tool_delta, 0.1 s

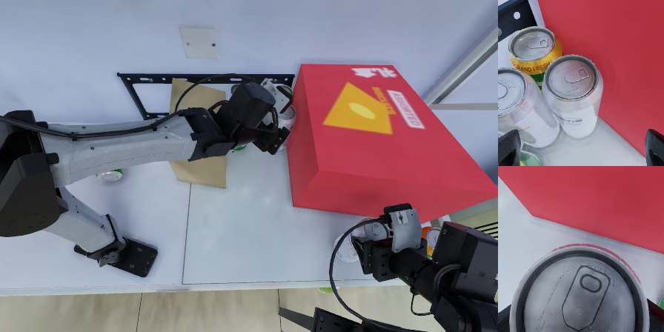R 291 532 101, -15 79 59, 98 4 20, 67. L 87 501 374, 56 58 60, 72 3 -69, 85. Camera 693, 5 89 45, 100 -6 0

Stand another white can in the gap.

R532504487497514497459 L493498498502498500499
